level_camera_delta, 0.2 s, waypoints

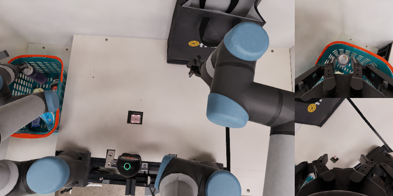R 171 663 191, -6 100 -2, 66 3 -75, 85. L -565 903 339, -21 84 50, 92 -1 40, 41. Camera 1019, 0 98 22, 100 0 0

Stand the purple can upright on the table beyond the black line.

R500500500 L496537504504502502538
